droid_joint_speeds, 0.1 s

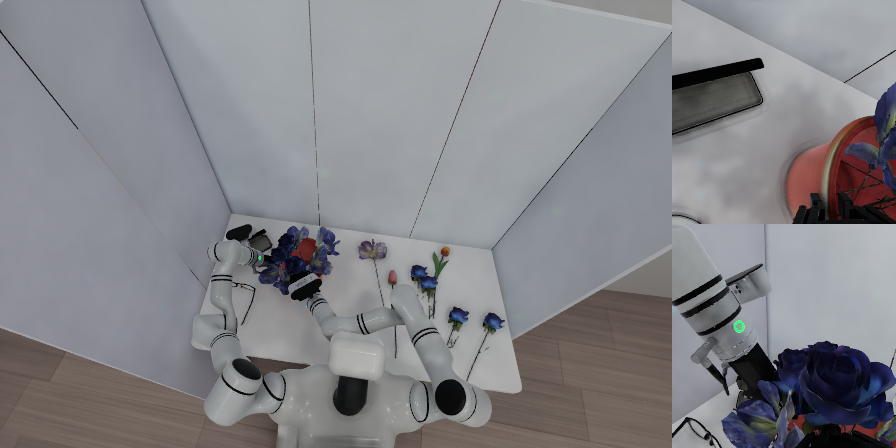R joints 87 117 -161 -81 1 68 101, 412 184 230, 75 48 -45, 55 -84 3, 2. L joints -40 -98 67 59 134 85 -189, 473 269 157, 34 -31 -89, 16 -91 38, 21. Camera -92 32 1361, 53 2 -85, 5 -100 1

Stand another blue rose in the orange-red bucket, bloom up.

[-0.01, -0.02, 0.00, -0.02, 0.00, 0.00, 0.00, 1.00, 0.00, 0.00, 0.00, 0.00, 0.00, 0.00, 0.00, 1.00]
